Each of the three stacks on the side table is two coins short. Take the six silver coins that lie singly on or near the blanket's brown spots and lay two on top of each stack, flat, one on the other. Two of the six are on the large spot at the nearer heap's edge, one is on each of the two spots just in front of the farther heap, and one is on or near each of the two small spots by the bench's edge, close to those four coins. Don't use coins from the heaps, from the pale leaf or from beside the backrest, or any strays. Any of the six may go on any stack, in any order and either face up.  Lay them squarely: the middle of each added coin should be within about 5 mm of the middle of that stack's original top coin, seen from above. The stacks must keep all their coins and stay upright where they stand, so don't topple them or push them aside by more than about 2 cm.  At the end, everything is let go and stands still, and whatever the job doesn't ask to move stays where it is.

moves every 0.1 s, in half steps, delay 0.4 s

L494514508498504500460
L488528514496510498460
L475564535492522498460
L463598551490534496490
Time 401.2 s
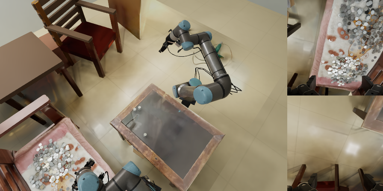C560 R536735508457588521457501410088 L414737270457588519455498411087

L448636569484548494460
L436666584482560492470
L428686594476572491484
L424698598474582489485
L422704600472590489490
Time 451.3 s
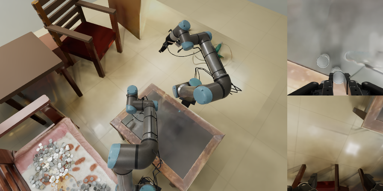C560 R536735508457588521457501410088 L479808399500600500466500406029

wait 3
L498484496
L494472490500504500500
L477456459500508500500
L458440429502514500500
L435446382502520502500
L416456344504526502500
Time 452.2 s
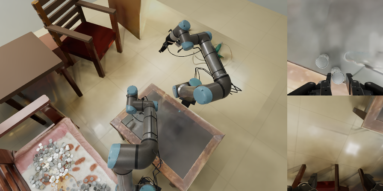C560 R536735508457588521457501410088 L479808399500600500466500406032

L402470316504532504500
L395484302506536504500
L391498295506540504500
L391508291506544504500
L391518289506548504500
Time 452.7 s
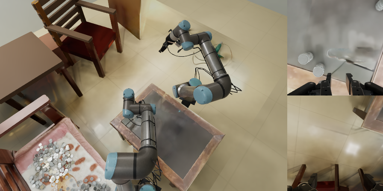C560 R536735508457588521457501410088 L472801386499600500459500409032

L391524287508550504500
L391532287508552504500
L393536289508554504500
L393542289508556506500
L395546290508556506500
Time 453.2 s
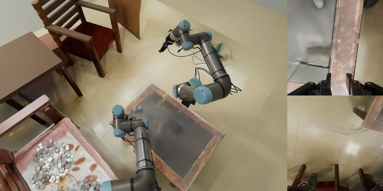C560 R536735508457588521457501410088 L456801356498600504440502420032

L395550292508556506500
L395554292508556506500
L395558294508554504500
L393562295508552504500
L393568297508550504500
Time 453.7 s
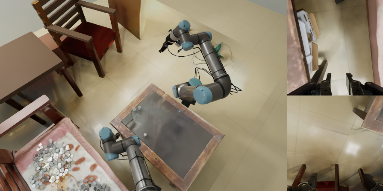C560 R536735508457588521457501410088 L439807324497600508420503440032

L391574299506546504500
L395578310506542504500
L398580322506538504500
L408576348506534504500
L417570370504530504500
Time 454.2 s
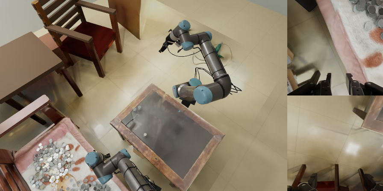C560 R536735508457588521457501410088 L422816293498599513407503464032

L434556404504522504500
L446544429502518502500
L465530457502512502500
L477518475502506500500
L488508488
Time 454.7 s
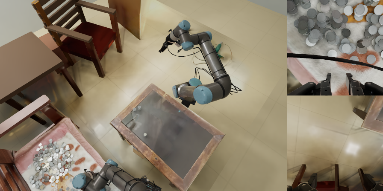C560 R536735508457588521457501410088 L407827268499599516401502483032

L492502494
L496500498
L496498500
hold
hold
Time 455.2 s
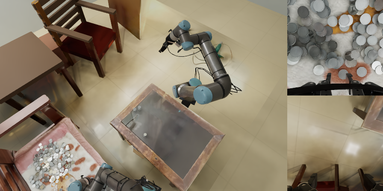C560 R536735508457588521457501410088 L403832261500599516401502489032

hold
hold
hold
hold
L484506498
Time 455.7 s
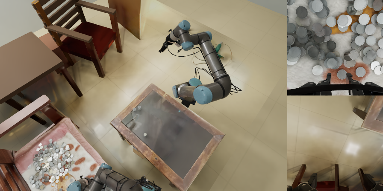C560 R536735508457588521457501410088 L402832261500599517401502489032

L468510497
L442520491
L422526490502500502500
L422534490
L428540494
L450538497
L468536499
L482528500
L490522502
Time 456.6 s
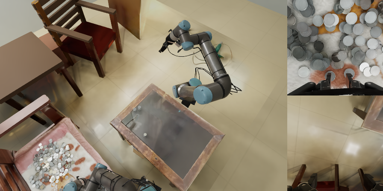C560 R536735508457588521457501410088 L392835260499598517401501489032

L496514502
L498508500
L498504500
hold
hold
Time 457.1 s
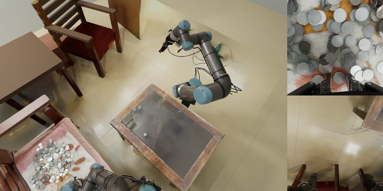C560 R536735508457588521457501410088 L389840260499598518401501489032

hold
L500502500500502500468
L502502498500502500468
L502502498500500500468
hold
L504502498500500498477
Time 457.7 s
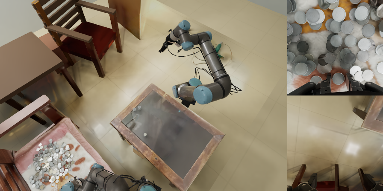C560 R536735508457588521457501410088 L388840260499598518401501489032

L504500498500500498477
L504500498500500498477
hold
hold
hold
L502484500
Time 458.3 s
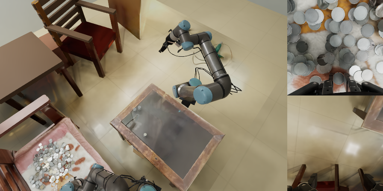C560 R536735508457588521457501410088 L388840260499598518401501489023

L502468500498496500490
L502424500498492500490
L500382502498488500490
L514338514496484500490
L529306523496480500490
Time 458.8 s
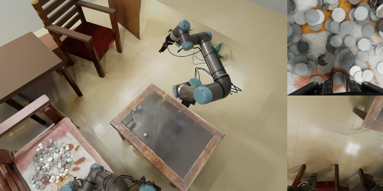C560 R536735508457588521457501410088 L389840260499598518401501489023

L567308550494474498490
L602320574494470498490
L638354599494468498490
L665384614492464498490
L683420626492462496490
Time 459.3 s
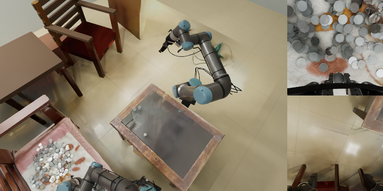C560 R536735508457588521457501410088 L390822261499599517402502483023

L693442631492460496490
L697462633492458496490
L701474635490458496490
L701484637490456496490
L703490637490456496490
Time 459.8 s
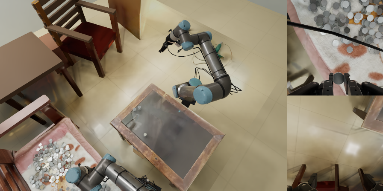C560 R536735508457588521457501410088 L410801277498599513406503466023

L703496637492458498490
L703500637492458498490
L703504637492462498490
L703508637492462498490
L697510635492466498490
